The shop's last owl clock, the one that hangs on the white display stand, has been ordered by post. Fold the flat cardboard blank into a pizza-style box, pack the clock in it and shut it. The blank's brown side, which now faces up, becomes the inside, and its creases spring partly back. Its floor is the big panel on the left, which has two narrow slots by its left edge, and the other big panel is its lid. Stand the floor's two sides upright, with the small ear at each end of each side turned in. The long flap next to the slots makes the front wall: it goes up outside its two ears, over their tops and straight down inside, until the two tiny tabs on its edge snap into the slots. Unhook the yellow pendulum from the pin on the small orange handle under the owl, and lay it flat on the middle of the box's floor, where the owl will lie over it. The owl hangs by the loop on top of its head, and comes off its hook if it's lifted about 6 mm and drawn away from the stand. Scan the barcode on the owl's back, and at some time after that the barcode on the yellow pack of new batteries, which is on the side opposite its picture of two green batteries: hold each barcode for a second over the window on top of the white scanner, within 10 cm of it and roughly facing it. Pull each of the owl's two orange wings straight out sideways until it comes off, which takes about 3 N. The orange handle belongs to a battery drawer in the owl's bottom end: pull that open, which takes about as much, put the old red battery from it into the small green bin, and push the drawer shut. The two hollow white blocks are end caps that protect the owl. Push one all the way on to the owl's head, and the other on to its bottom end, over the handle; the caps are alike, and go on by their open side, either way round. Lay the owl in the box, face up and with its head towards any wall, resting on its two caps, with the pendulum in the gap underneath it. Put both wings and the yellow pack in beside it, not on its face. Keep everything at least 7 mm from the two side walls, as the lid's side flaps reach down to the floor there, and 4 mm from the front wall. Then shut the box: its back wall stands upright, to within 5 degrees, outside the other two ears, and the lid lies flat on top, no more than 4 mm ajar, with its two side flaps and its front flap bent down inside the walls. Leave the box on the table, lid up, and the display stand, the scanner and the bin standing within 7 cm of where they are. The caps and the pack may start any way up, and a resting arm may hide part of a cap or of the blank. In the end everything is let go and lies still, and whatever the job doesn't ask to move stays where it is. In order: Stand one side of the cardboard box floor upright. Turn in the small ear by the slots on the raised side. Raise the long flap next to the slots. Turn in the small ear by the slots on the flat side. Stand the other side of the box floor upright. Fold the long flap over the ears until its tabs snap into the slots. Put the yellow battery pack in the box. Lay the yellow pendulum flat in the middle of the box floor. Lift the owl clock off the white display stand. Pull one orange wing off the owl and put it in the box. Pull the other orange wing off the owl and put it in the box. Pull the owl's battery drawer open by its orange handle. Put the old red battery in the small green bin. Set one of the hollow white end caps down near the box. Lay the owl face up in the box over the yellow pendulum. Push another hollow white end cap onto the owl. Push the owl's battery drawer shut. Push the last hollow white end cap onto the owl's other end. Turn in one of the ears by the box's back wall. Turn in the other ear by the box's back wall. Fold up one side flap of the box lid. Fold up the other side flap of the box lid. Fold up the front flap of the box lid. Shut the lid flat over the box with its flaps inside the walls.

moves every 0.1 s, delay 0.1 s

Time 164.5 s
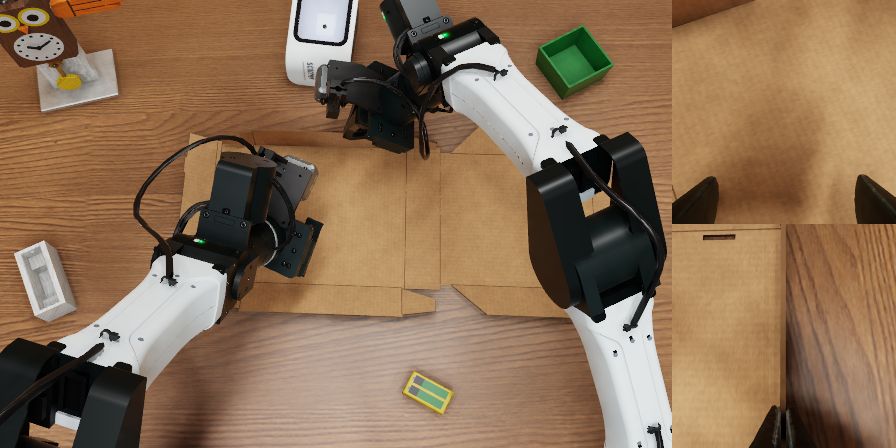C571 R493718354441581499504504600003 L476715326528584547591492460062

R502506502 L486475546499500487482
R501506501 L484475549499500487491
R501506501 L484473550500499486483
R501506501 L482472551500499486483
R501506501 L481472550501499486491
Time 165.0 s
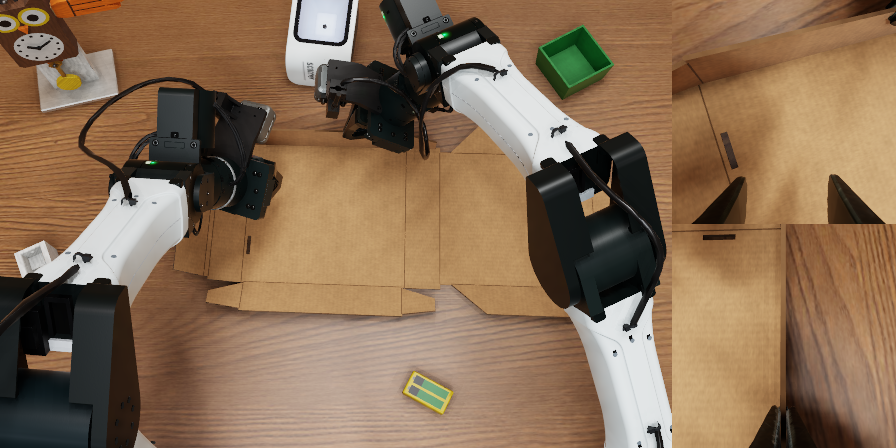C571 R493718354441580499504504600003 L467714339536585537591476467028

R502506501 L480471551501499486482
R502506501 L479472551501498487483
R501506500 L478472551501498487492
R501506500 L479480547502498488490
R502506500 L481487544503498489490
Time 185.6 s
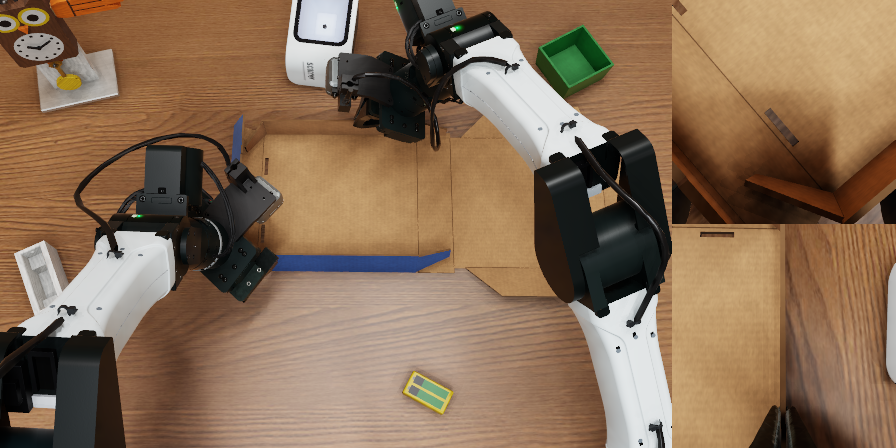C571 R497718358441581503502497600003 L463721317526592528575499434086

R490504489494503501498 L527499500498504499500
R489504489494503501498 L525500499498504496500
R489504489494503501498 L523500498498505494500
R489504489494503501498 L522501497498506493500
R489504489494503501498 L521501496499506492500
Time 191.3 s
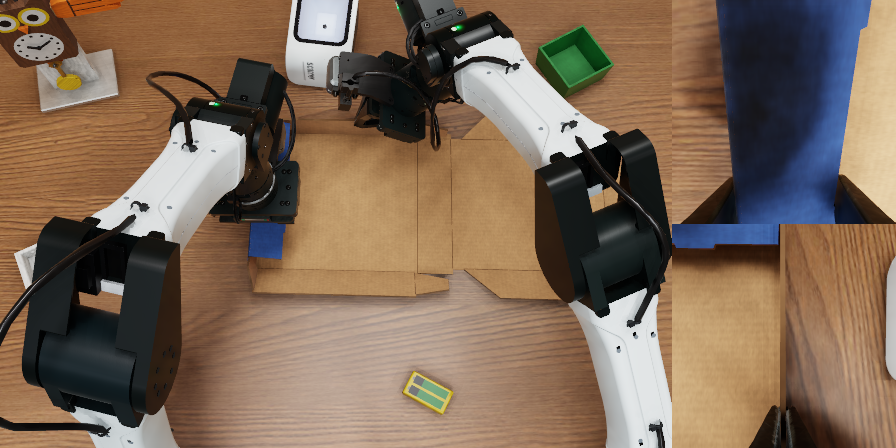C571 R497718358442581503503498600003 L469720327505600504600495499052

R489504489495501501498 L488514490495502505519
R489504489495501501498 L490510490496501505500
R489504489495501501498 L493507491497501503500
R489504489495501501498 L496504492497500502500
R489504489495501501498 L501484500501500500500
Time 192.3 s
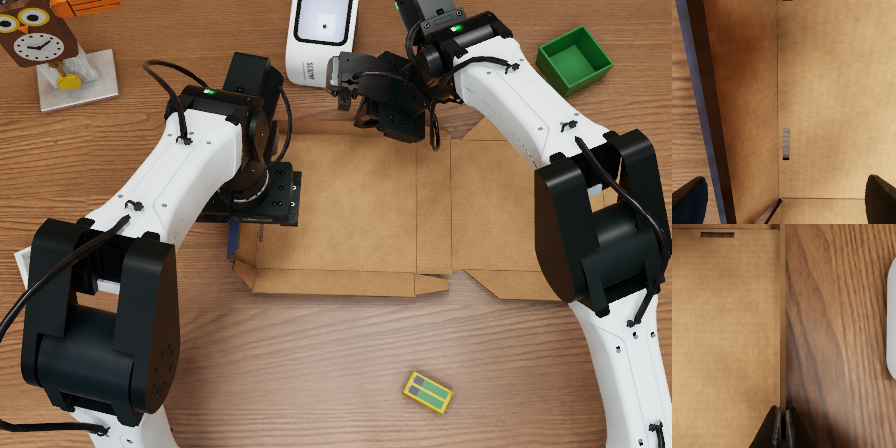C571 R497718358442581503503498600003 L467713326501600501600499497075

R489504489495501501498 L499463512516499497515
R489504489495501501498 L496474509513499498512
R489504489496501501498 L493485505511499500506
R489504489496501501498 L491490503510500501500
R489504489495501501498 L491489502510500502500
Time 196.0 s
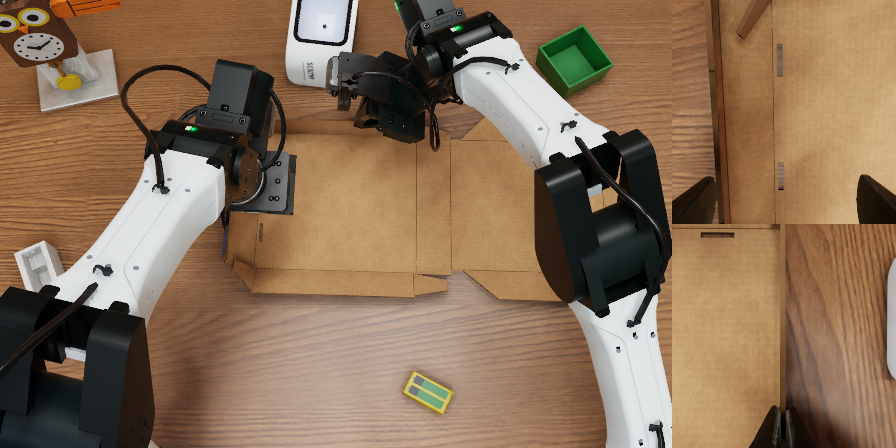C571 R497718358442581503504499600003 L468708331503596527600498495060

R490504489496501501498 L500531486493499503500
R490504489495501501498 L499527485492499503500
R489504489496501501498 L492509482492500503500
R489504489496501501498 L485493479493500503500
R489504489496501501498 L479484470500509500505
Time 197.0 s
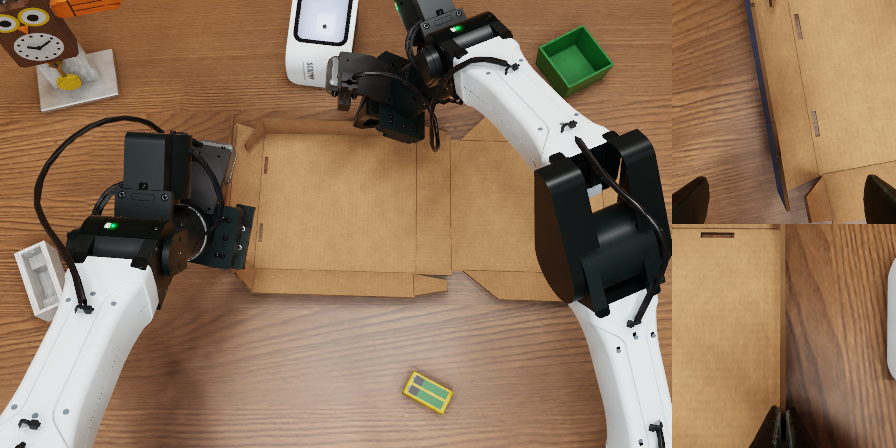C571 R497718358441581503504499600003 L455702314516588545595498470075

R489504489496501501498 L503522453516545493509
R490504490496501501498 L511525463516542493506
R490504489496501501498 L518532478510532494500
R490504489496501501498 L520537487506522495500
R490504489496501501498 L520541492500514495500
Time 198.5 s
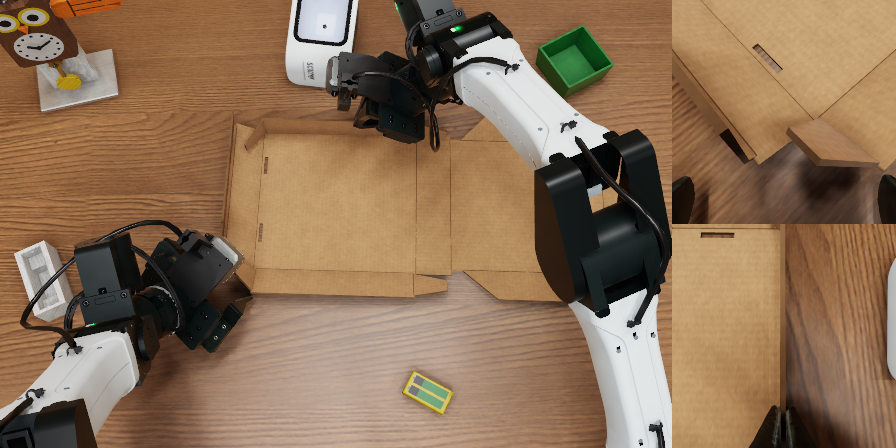C571 R497718358441581503504499600003 L456725305542576549573504431084

R490504490496501501498 L506506492497501497500
R490504489496501501498 L503503496
R490504489496501501498 L502502497
R490504489495501501498 L500502498
R490504490496501501498 L499502498
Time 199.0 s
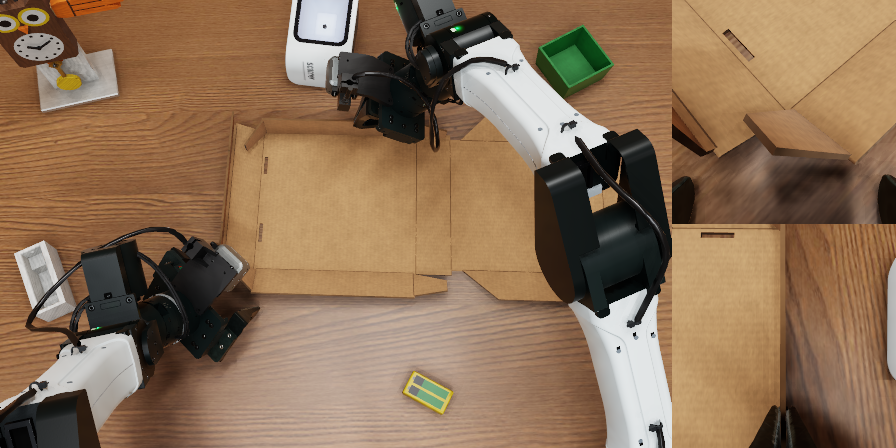C571 R497718358441581503504499600003 L458726304545576547572500431084

R490504490496501501498 L499501499
R490504489495501501498 L499501499
R490504490495501501498 L499501499
R489504490496501501498 L499501499
R490504490496501501498 L499501499
R490504490496501501498
R490504489496501501498 L499501499
R490504489496501501498
R490504489495501501498
R490504490496501501498
R490504490496501501498
R490504489495501501498
R490504490496501501498
R490504490496501501498 L500499506
R490504490496501501498 L502497512
R490504490496501501498 L503495518499501501500
R490504490496501501498 L504493524498501500500
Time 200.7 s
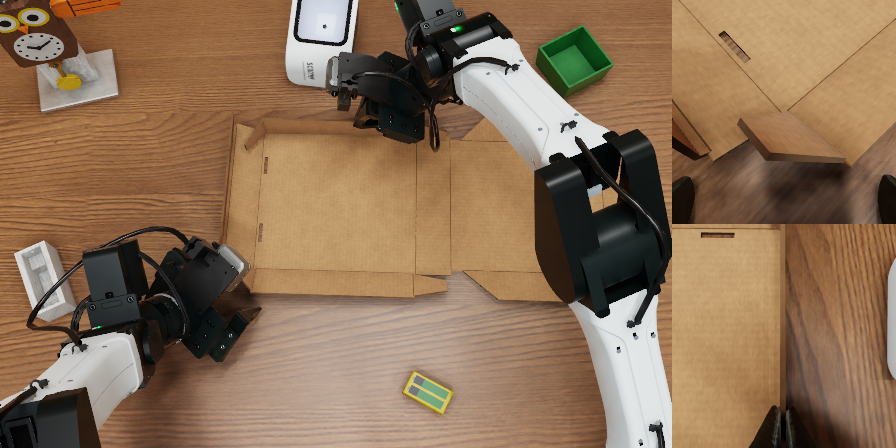C571 R497718358441581503504499600003 L459726305546576545571499430084

R490504490496501501498 L501490527497499499500
R490504490496501501498 L501488527496499498500
R490504489496501501498 L501489523498499498500
R490504490496501501498 L501488523498499497500
R490504489496500501498 L501487525498499496500
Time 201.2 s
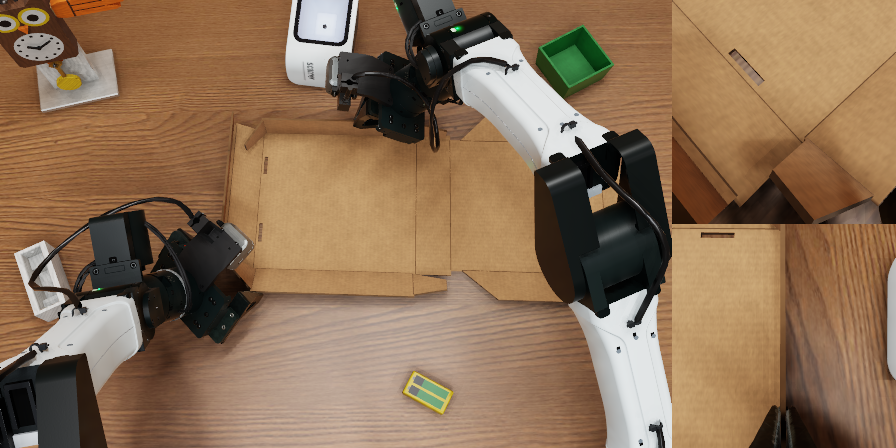C571 R497718358441581503504499600003 L459725308547580538571492430084

R490504489496500501498 L501487527498499496500
R490504490496500501498 L501488526501498497500
R490504490496500501498 L501489528503498498500
R490504489496500501498 L502490527502498498500
R490504490496500501498 L502490527
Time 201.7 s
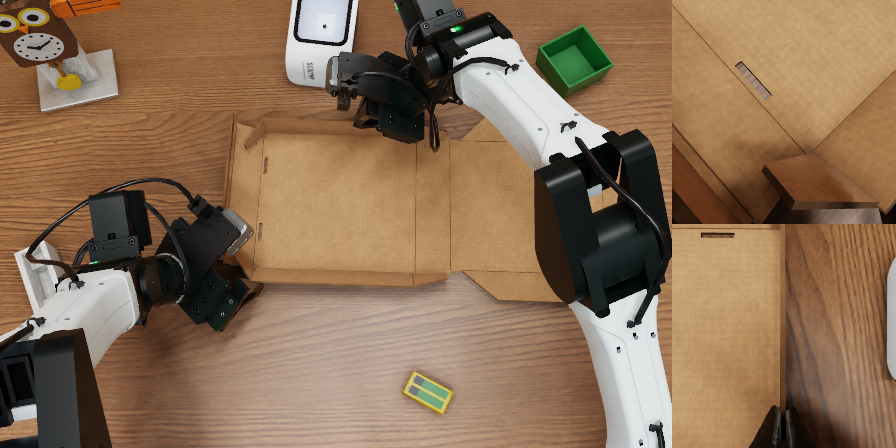C571 R497718358441581503504499600003 L459725311549581533570487430084

R490504490496500501498 L502490527501498498500
R490504490496500501498 L502491523
R490504490496500501498 L501491520502498499500
R490504490496500501498 L501491517502498499500
R490504490496500501498 L501491516503498499500
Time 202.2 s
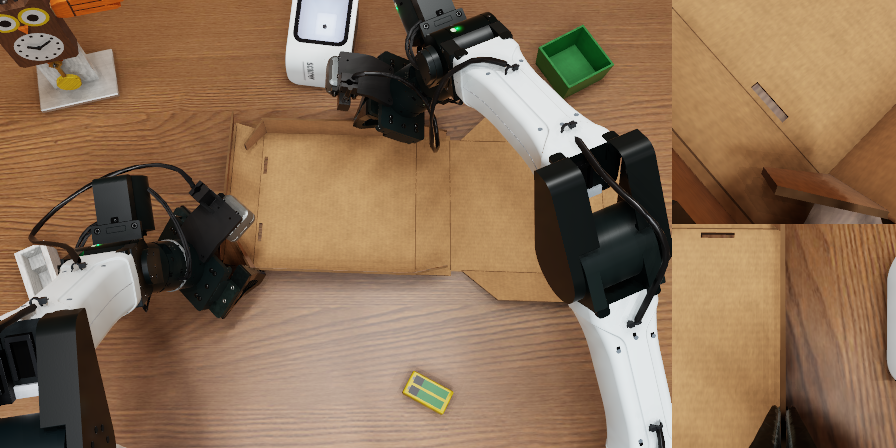C571 R497718358441581503504499600003 L460724314549581532570485430084

R490504490496500501498 L501491516503499499500
R490504490496500501498 L501491516503499499500
R490504490496500501498 L501491514503499499500
R490504490496500501498 L500492511503499499500
R490504490496500501498 L500494508
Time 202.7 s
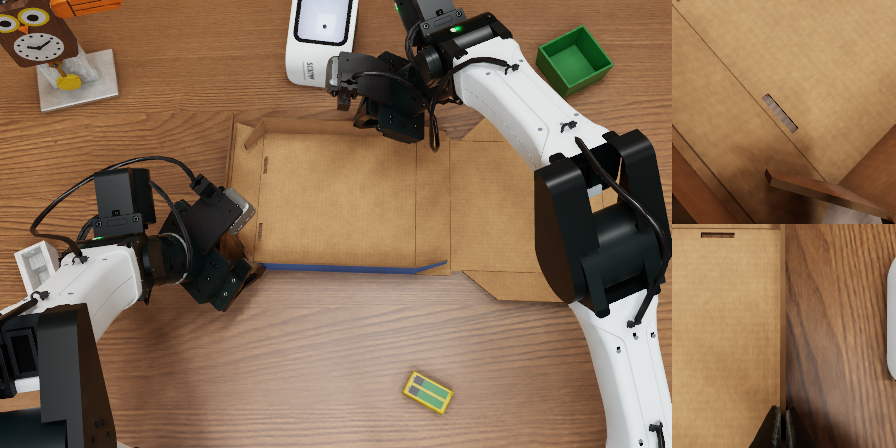C571 R497718358441581503504499600003 L460724316548581532571485431084

R490504490496500501498 L501493508503500499500
R490504490496500501498 L501494506
R490504489496500501498 L501496504
R490504489496500501498 L501497503
R490504489496500501498 L501497502
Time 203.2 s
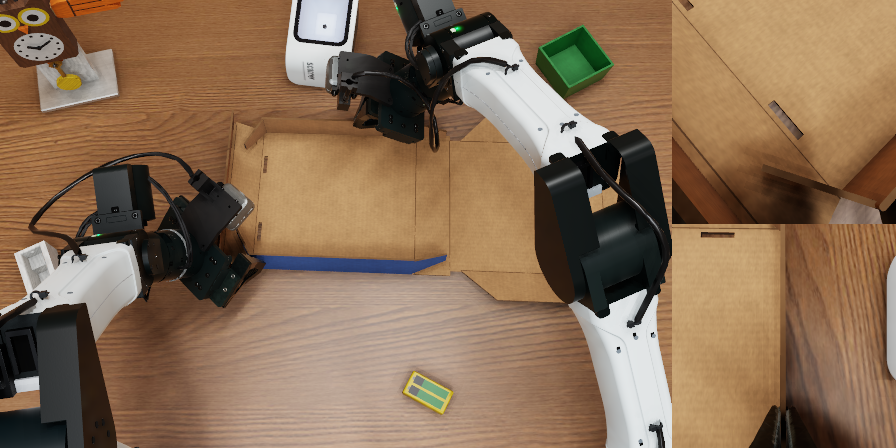C571 R497718358441581504504499600003 L460723317548581534571486431084

R490504489496500501498 L501497502
R490504489496500501498 L501498501
R490504489496500501498 L501498501
R490504489496500501498
R490504489496500501498
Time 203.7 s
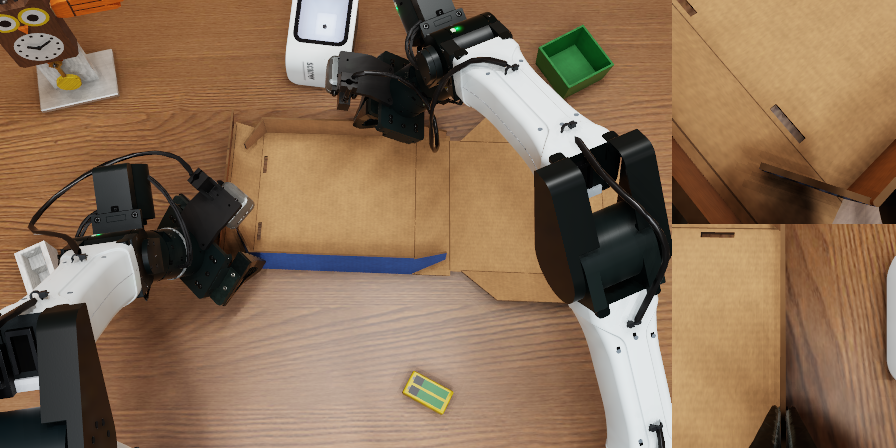C571 R497718358441581504505499600003 L460723318548581534571486431084

R490504489496500501498
R490504489496500501498
R490504489496500501498 L507499499
R490504489496500501498 L512499498500501500500
R490504489496500501498 L516498497499501504500
R490504489496500501498 L519497495497501506500
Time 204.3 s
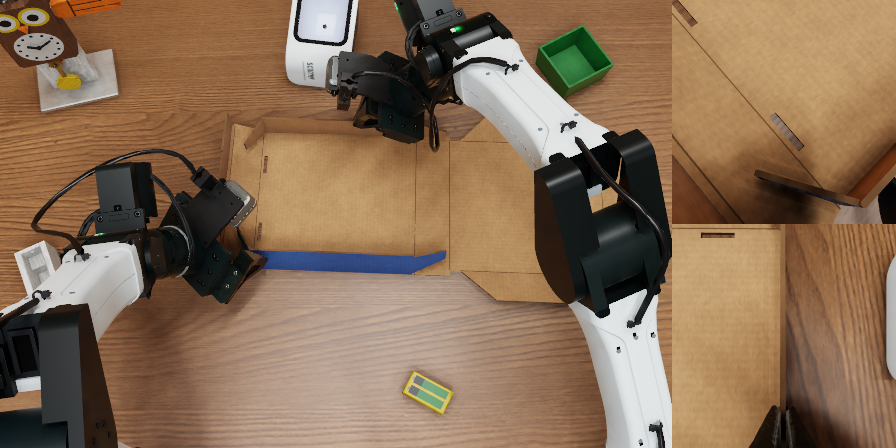C571 R497718358441581504504498600003 L461722318547581535572488431084

R490504489496500501498 L523496495496502509500
R489504488495501501498 L525496496495502509500
R488504487494501501498 L522497496497502505500
R487504487493502501498 L523498496497503503500
R487504487493502501498 L522499495495503503500
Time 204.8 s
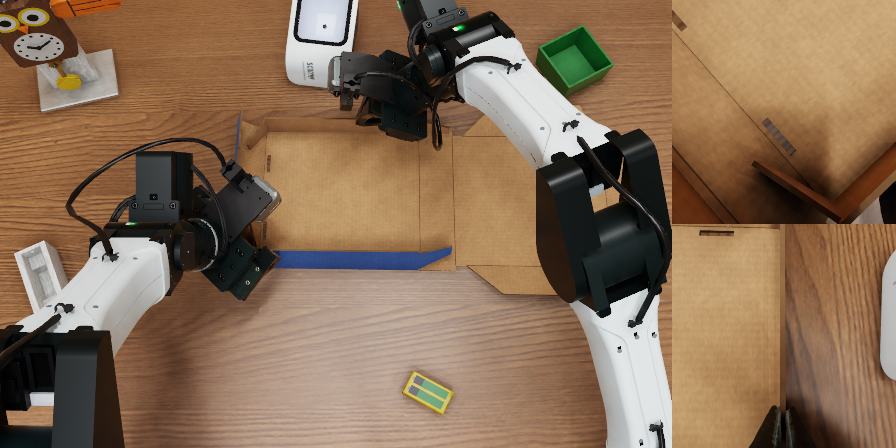C571 R498718359442581505502496600003 L465721319536588532573496432085

R487504487493502501498 L520500494494503504500
R487504487493502501498 L511503493495501504500
R487504487494502502498 L506507493495500505500
R486504488494501502498 L506508492494500506500
R487504487494501501498 L508508492494500507500
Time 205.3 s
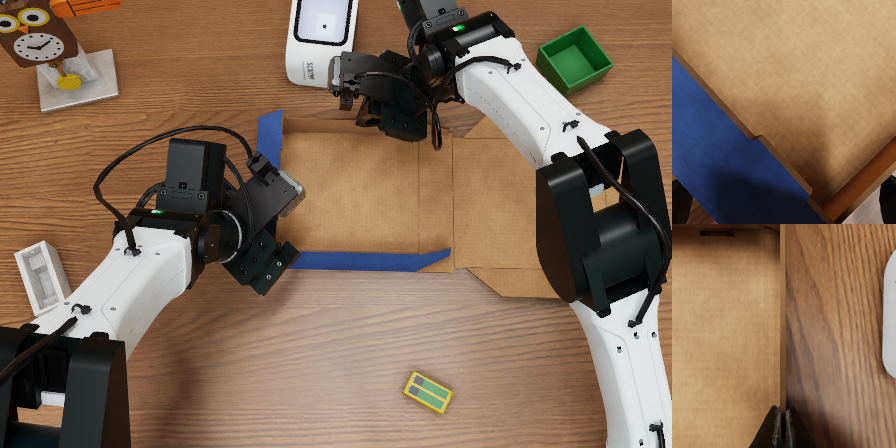C571 R498718359442581504503497600003 L471719319534590529571496430085

R487504488494501501498 L507508493494500506500
R487504488494501501498 L505508493495500505500
R487504488494501501498 L505508492496501503500
R487504488494501502498 L504508492497502502500
R487504488494501502498 L504508492497503501500
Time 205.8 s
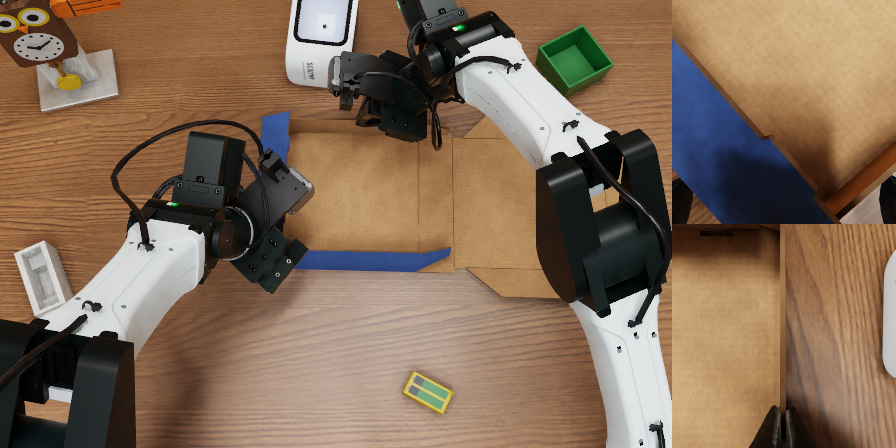C571 R498718358442581504503497600003 L472719319529592528573498432085

R487504488494501501498 L504508492496503501500
R487504488494501501498 L504508492496503501500
R486504488494501502498 L504508492497503501500
R487504488494501502498 L504508492497503501500
R487504488494501501498 L504508492497503501500
R487504488494501501498 L502504491495512495500
R487504488494501502498 L501500491494522489500
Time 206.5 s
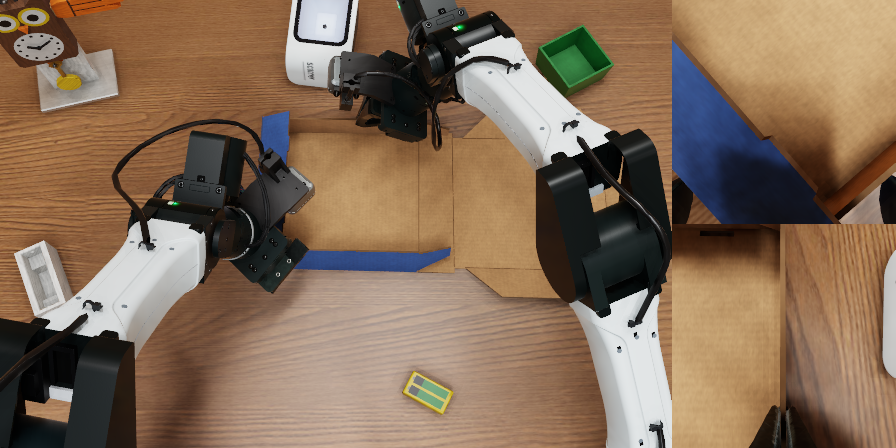C571 R498718358442581504503498600003 L472719319529592527572497431085

R487504488495501502498 L501495492485520478500
R487504488495501501498 L504491494477515471500
R487504488495501501498 L505489498473505467500
R487504488495501502498 L506490501472497466500
R487504488495501502498 L506493505472487469492
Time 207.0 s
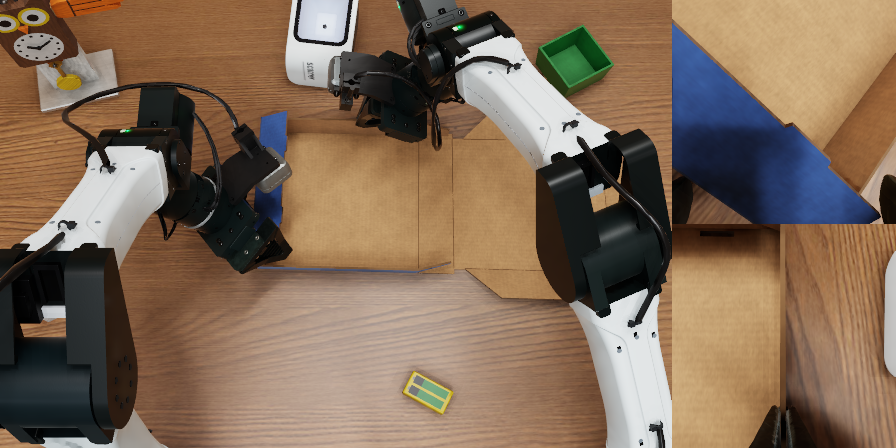C571 R498718358442581504503498600003 L470714319558581494558453433085

R487504488495501501498 L505495508472479473492
R487504488495501501498 L503497509471472478486
R487504488495501501498 L503498509468468480489
R487504488495501501498 L503499507469470483488
R487504488495501501498 L503499506470473484493
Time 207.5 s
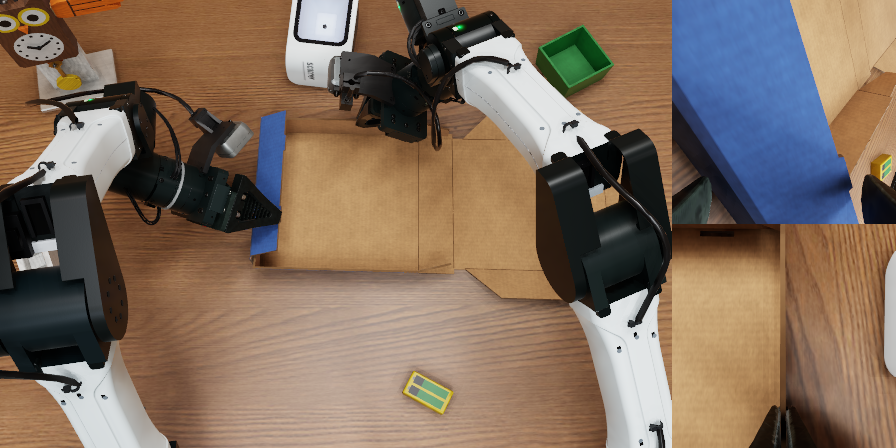C571 R498718358442581504503498600003 L469713325579560495557422474065

R487504488495501501498 L504499501478482488500
R487504488495501501498 L504500498485489492500
R487504488495501501498 L504501496491495494500
R487504488495501501498 L504501495494497495500
R487504488495501501498 L503502494495498495500
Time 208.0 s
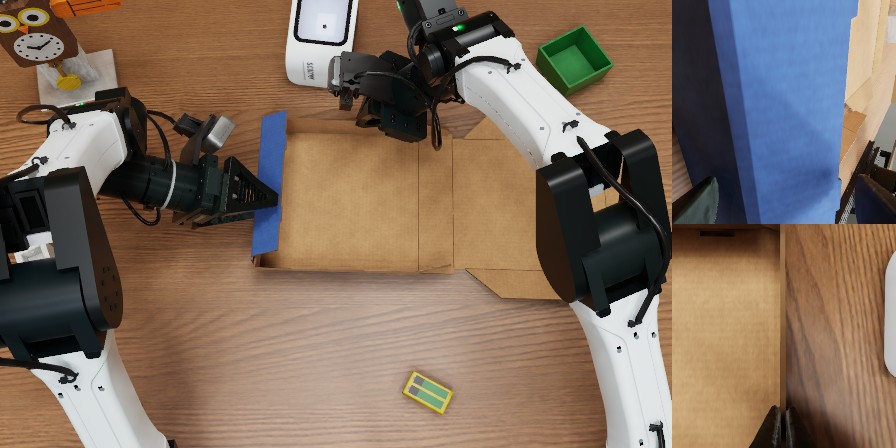C571 R498718358442581504503498600003 L469713327584555498555416494062

R487504488495501501498 L503502494495498495500
R487504488495501501498 L503502494496499496500
R487504488495501501498 L503502495497500497500
R487504488495501501498 L503503494
R487504488495501501498 L503503494
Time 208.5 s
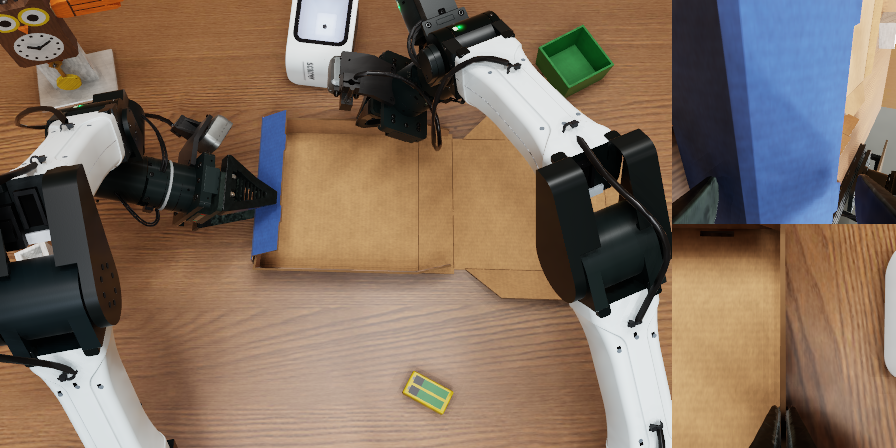C571 R498718358442581504503498600003 L469713327585552499552415497062

R487504488495501501498 L504503494
R487504488495501501498 L504503494
R487504488495501501498 L503507494499501510487
R487504488495501501498 L503510493499501521487
R487504488495501502498 L504512491499500533480
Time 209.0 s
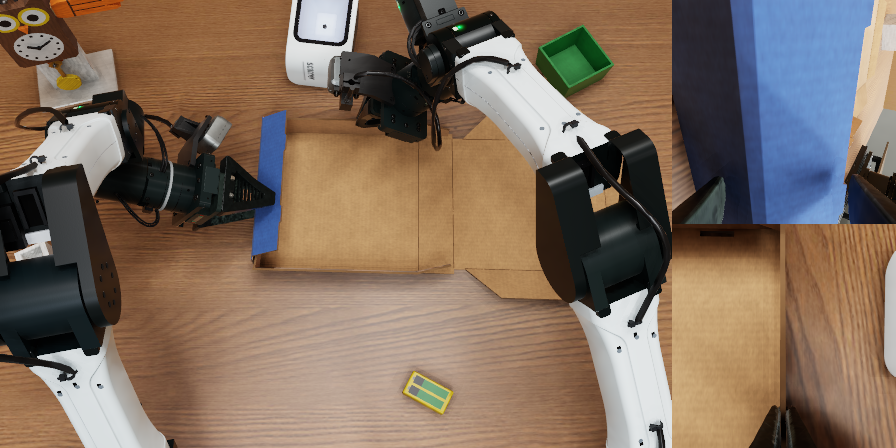C571 R498718358442581504503498600003 L468714328582557500557418497050

R487504488495501502498 L504512489498501542486
R487504488495501501498 L503513489497499546487
R487504488495501501498 L502514489498499547493
R487504488495501501498 L501516488498498547494
R487504488495501501498 L501518488498498546500
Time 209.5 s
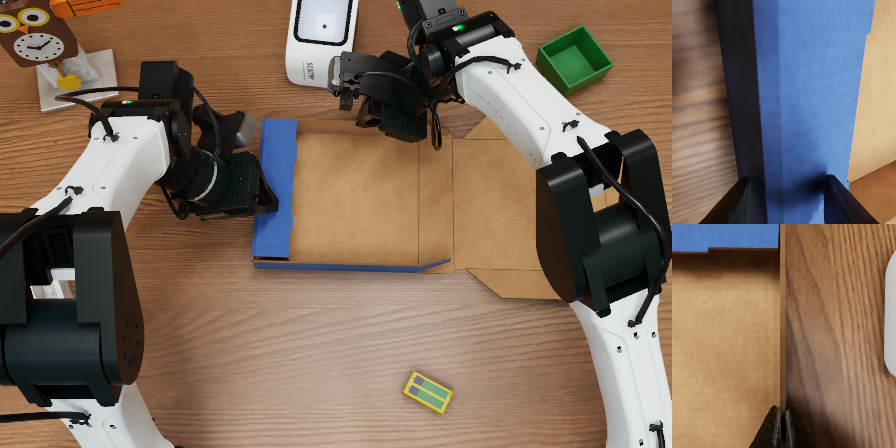C571 R498718358442581504503498600003 L469717328540592502592461496031

R487504488495501502498 L498521489498498540494
R487504488495501502498 L496523489498498533495
R487504488495501501498 L497519489497498520500
R487504488495501501498 L498517489496499512500
R487504488495501501498 L498513490496500507500
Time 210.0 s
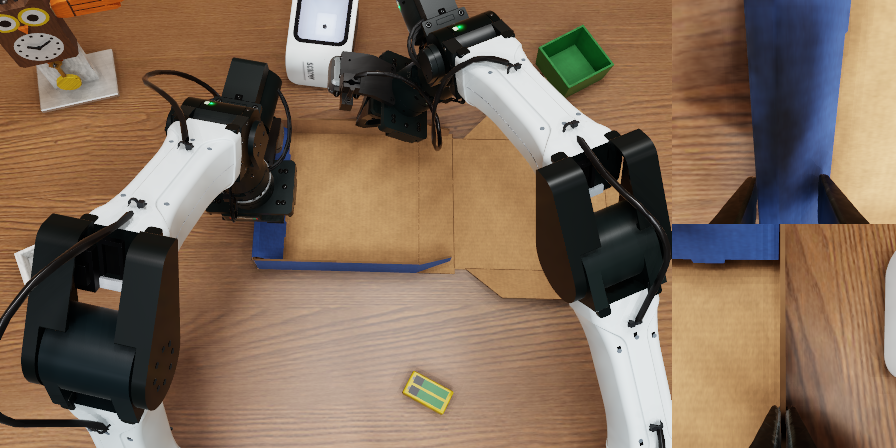C571 R498718358442581504503498600003 L468721327504600504600496497026

R487504488495501501498 L498511491496501505500
R487504488495501502498 L499510491496501504500
R487504488495501501498 L499510491496501504500
R487504488495501501498 L499509491497501504500
R487504488495501502498 L499509491497501504500
R487504488495501501498 L497509491497501504486
R487504488495501501498 L495509491497501504486
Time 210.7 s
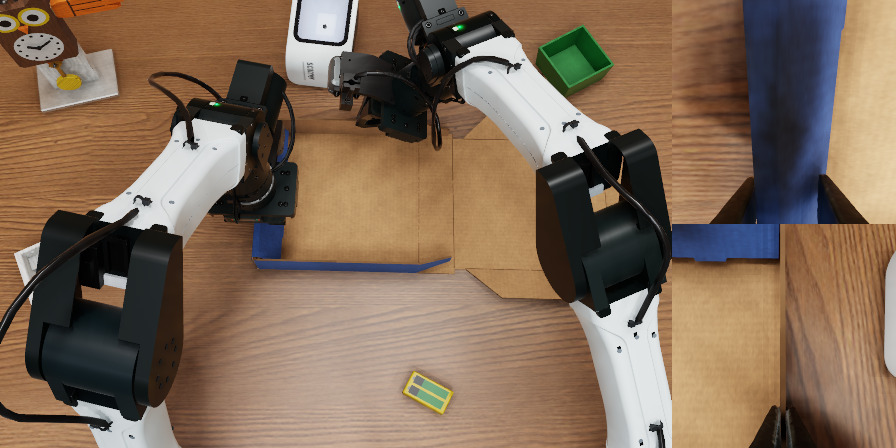C571 R498718358442581504503498600003 L468721327502600504600498498020

R487504488495501502498 L496508491497502502480
R487504488495501501498 L497507491496502501485
R487504488495501501498 L500507491496503499492
R487504488495501502498 L500507491496503499492
R487504488495501501498 L501507491496503499492
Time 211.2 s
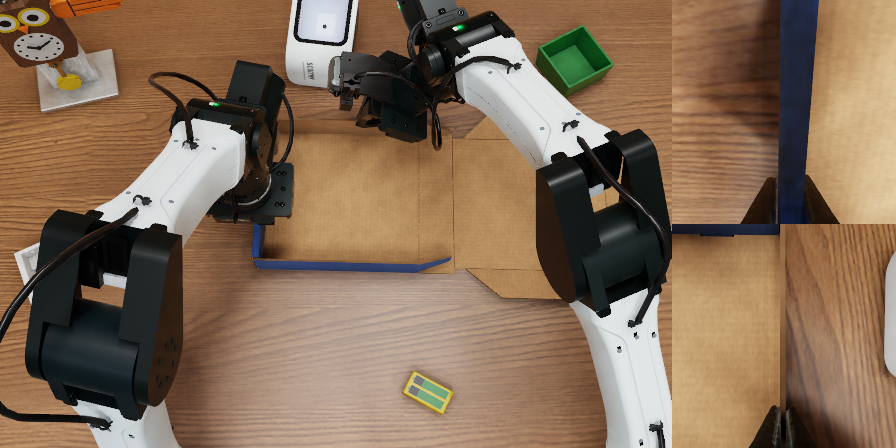C571 R498718358442581504503498600003 L466721327499600504600501499009

R487504488495501501498 L501507491496503499492
R487504488495501502498 L501507491496503499492
R487504488495501502498 L501507491496503499492
R487504488495501501498 L501507491496503499492
R487504488495501501498 L501507491496503499492
R487504488495501502498 L501507491496503499492
R487504488495501501498 L501507491496503499492
R487504485496501501498 L498506488497502500492
R487503483497501501498 L496505484498502500492
R487501481497501501498 L494504481
R487501480 L493504480498501500492
R487501481498500500498 L493503481
R488501482 L491502481
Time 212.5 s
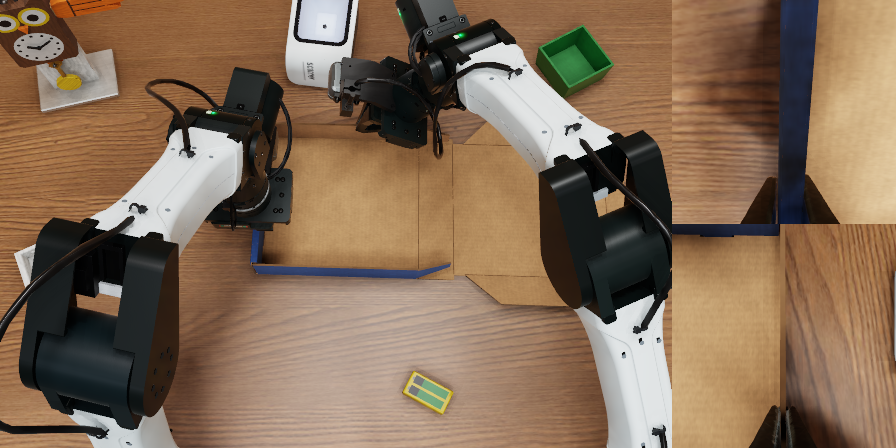C571 R498718356442581504504497600003 L466721325500600505600500499009

R488501482 L490502481498500501492
R488501483499499499498 L490501482
R489500486 L490501485
R490500488 L491501487
R490500490 L491501489
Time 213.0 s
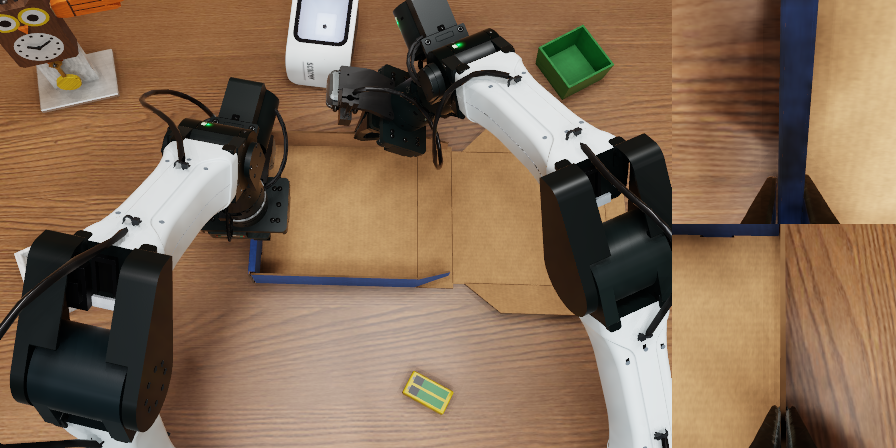C571 R497718354441581504503497600003 L465721323501600505600499499009

R490500490 L491501489
R490500490 L491501489
R490500490 L491501489
R490500491 L492501492
R491500491 L493501493
R492500492 L493501494
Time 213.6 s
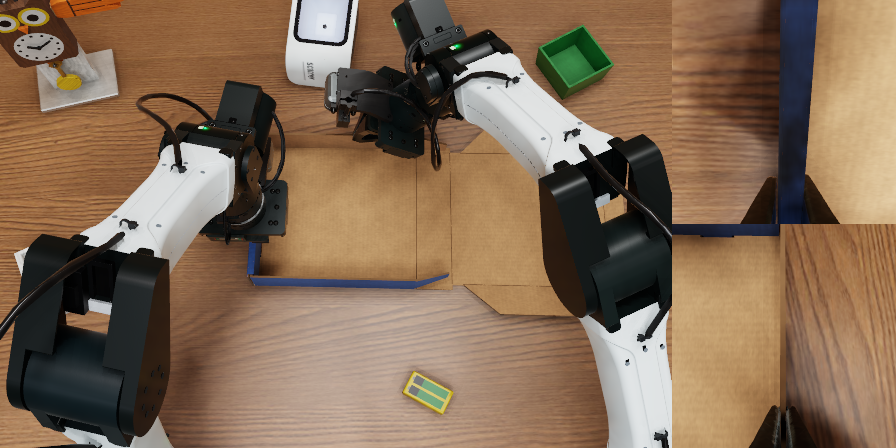C571 R496718353441581503503498600003 L465721322501600505600499500009

R492500493 L494501495
R493500493 L495501496
R494500494 L496501497
R494500494 L497501498
R494500495 L497501498
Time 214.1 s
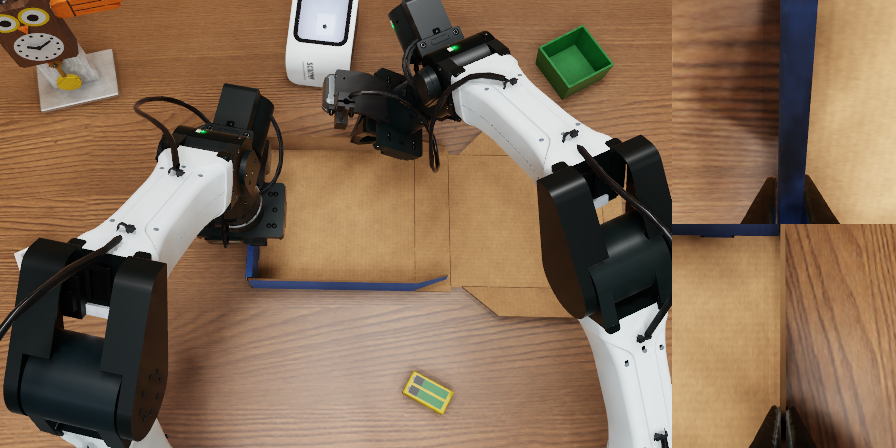C571 R496718352441581503502498600003 L465721321501600505600499500009

R494500495 L497501498
R494500495 L497501498
R494500495500501499538 L497501498500501501524
R494500495500501499538 L498501498500501501524
R494496499501501500522 L500499504502499500517
R498486508504502502500 L502494516506496499500
R501484511505503503500 L502493516506495499500
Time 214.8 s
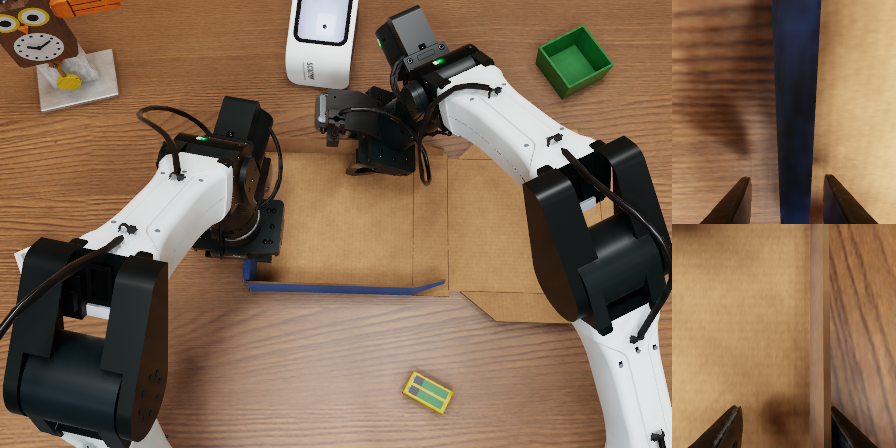C571 R494723348444583498501503600039 L463723316500600499600500495032

R501484510504502503500 L502493514505496500500
R502471507503502502500 L503478516506496499500
R501458506504501502500 L503463517507497499500
R499446508505500503500 L502457511505498499500
R497438511507500504500 L500455505504499499500
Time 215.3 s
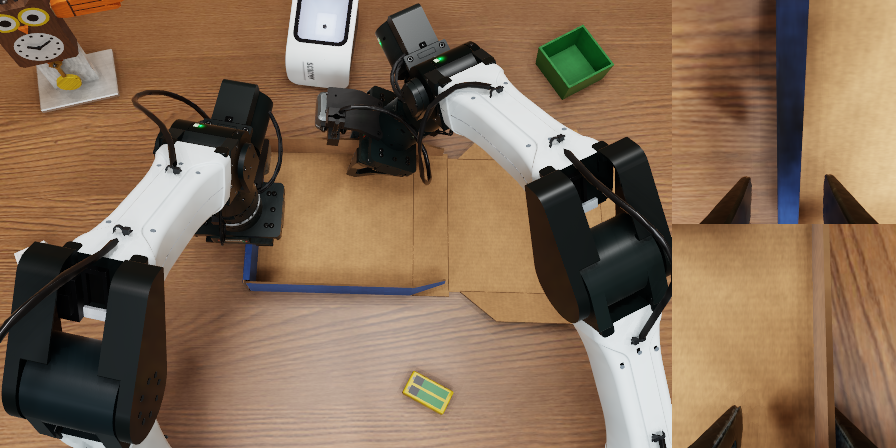C571 R495718347445584497503505600039 L464716321500600504600500498032

R496440508507500504500 L493462506506498500500
R496445502506501503500 L487468508509498501500
R494452485504503501500 L469481518517496502500
R492456471503505499500 L453491526524495503500
R491461451502506497505 L441500526527495505506
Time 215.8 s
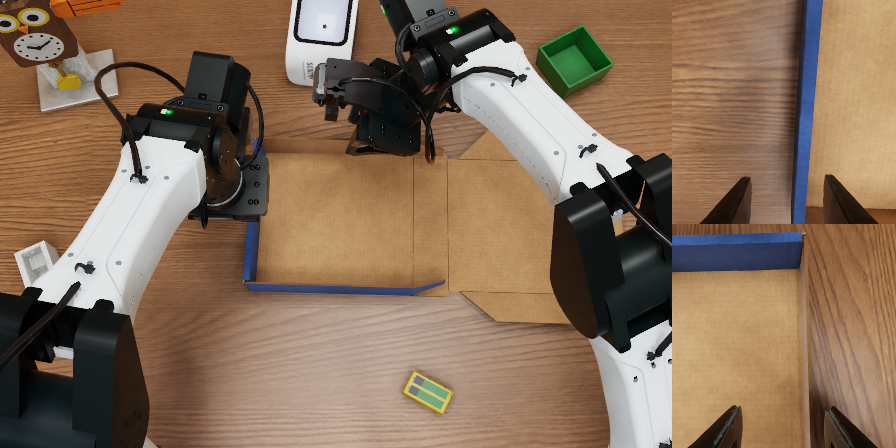C571 R495702344445584501506502600039 L457704330500597525600499504032

R490468441501507496505 L439506520525496507506
R497477437500510496505 L441507520525497507506
R504482439499512496500 L442506521526497506500
R511489439499513496500 L444507520525498506505
R514493440500513496500 L447509520525498505500
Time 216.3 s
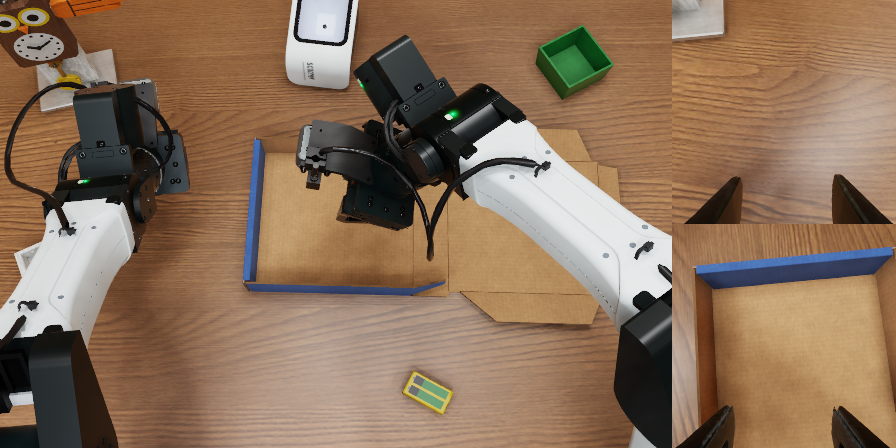C571 R494693317450587505515502599047 L429703346486573567599503517042

R519499441500513497505 L451514521524499504500
R523503443501514497505 L453525519521500502500
R527509446501514498500 L459530518517501501505
R529513448501514498500 L464530519515501500505
R532519452501515499505 L479533520508503499500
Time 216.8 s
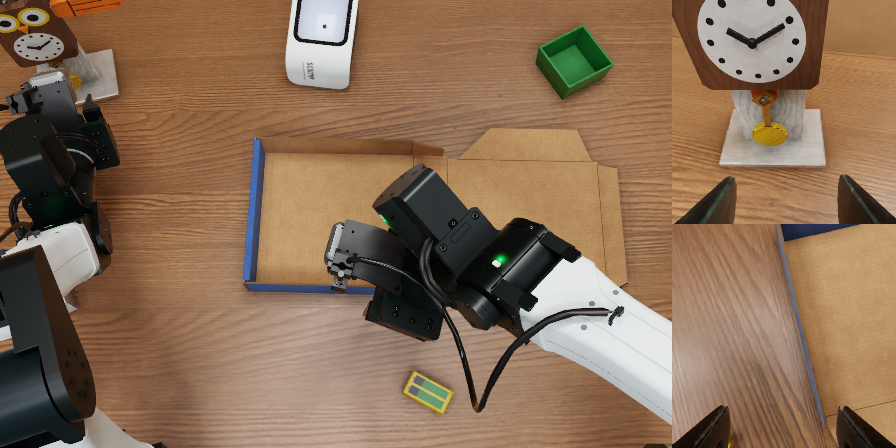C571 R504696291455588512528501596051 L406703359475536590597503526047

R534523456502515500505 L488530524503504498500
R536529461502515501505 L495523527502504498500
R537533464502515501500 L496519528502503499500
R533532472502514501500 L498516517
R528529480502513502500 L501512508
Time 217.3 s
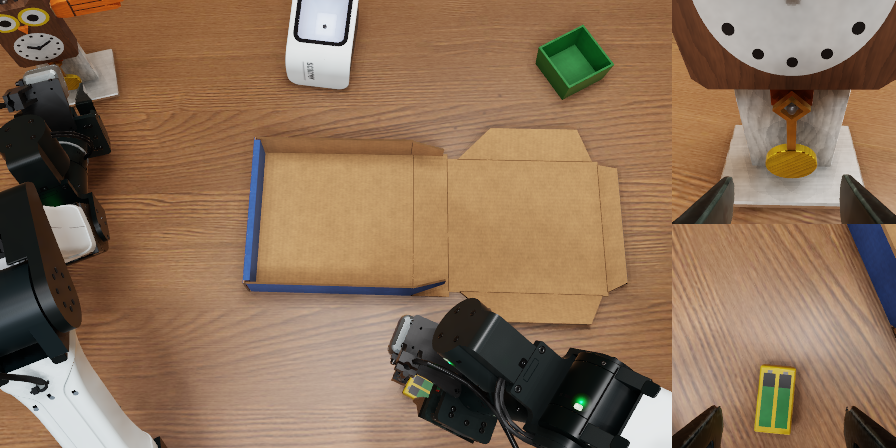C571 R519708272456588520542501591058 L401712368476533591597502525047

R516517492502510501500 L503506503
R507508499501507500500 L503504503
R501502503501504500500 L503505502
R500501502 L503505502
L503505501
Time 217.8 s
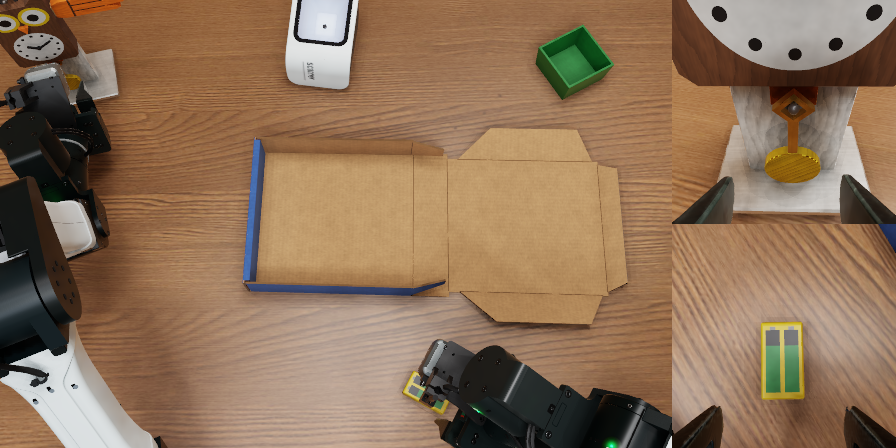C571 R523712269457587524549501587058 L401712369477533592597501524047

L503504501
L502502501
hold
hold
hold
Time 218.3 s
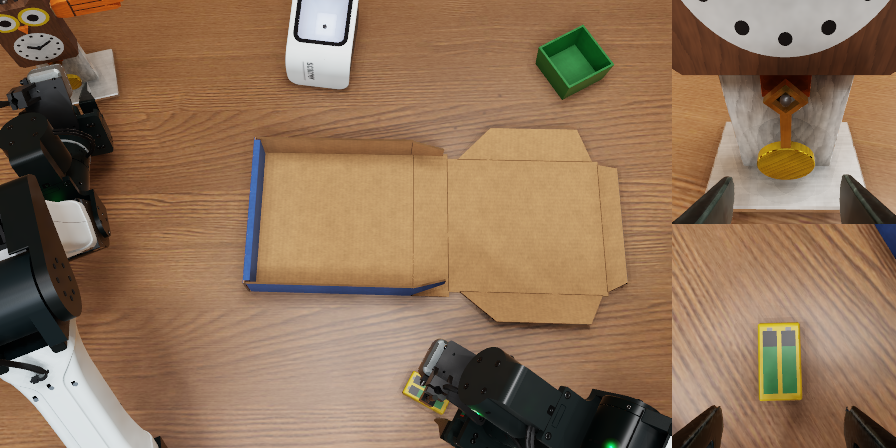C571 R523712270457587525550500587058 L402714369478533592597501523047

hold
R497511500500498500500 L499502505
R495520501 L498504510
R497521500499497498500 L497505510500501500500
R499520499498497497500 L498506509
R496515500499497499500 L498507509
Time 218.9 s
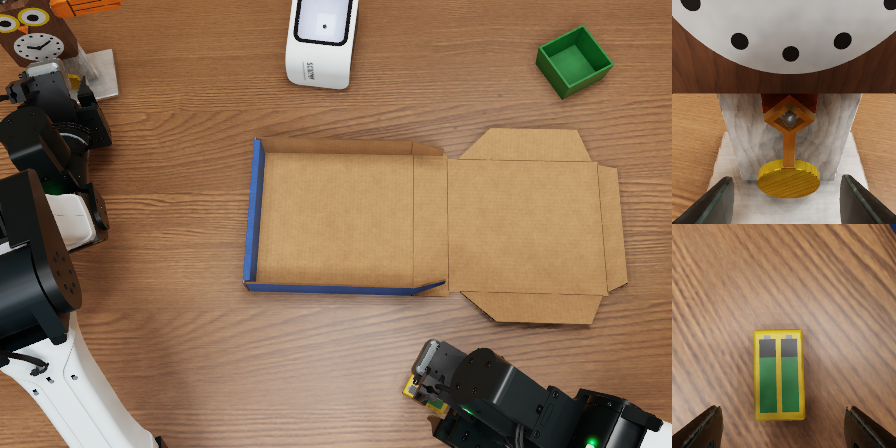C571 R521719271457587525549499587058 L400714372479532592597500522047

R495512500 L498507508500501500500
R498510499 L499506506
R497508499 L500504502
R496507500
R496508500
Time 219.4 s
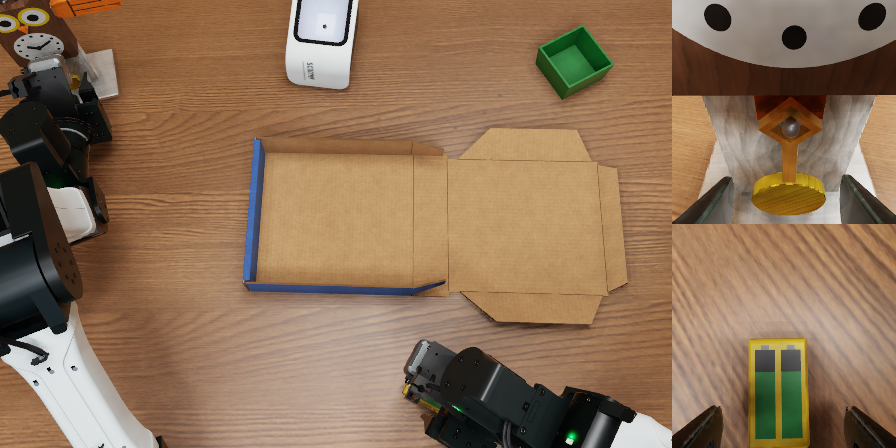C571 R519722272457586525549499587058 L400716375479532593598500522047

R496508499
R496508499
R498505499
R499503498
R499501498
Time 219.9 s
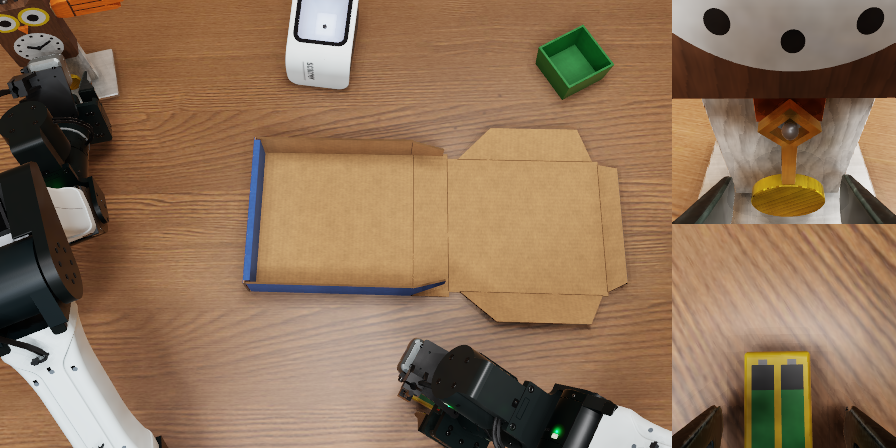C571 R518725272457587525549499587058 L400716375479532593598500522047

R499501498
R499500498
R499500498
hold
R499500499500499500464 L500500500500500500479
R499500499500499500464 L500500500500500500479
R499500499500499501484 L500500500500500500489
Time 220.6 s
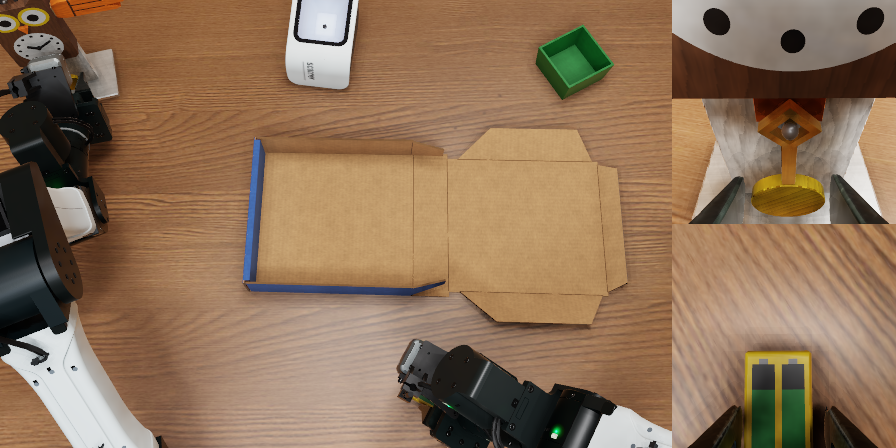C571 R518725272457587525548499588030 L400716375479532593598500522032

R500500499500499501494 L500500500500500500495
R500500499500500500494 L500500500500500500495
R500500499500500500494 L500500500500500500495
R497482502500500502504 L501500498499500500505
R494465504501501503500 L502500495
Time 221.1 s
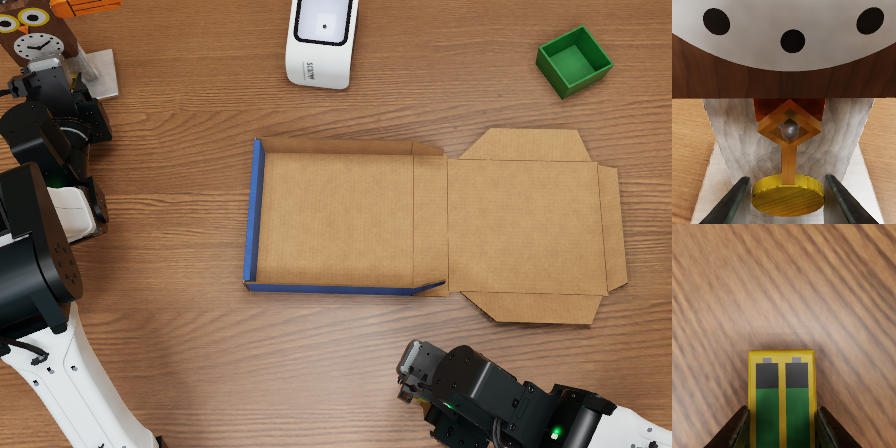C571 R519725271458588524547499588030 L400716375479532593598500522032

R492453507502501504500 L502498494
R487446511504502507500 L502497493
R499453521503506504500 L502496490
R511461531501510502500 L503495486
R522466546501515500500 L505492483
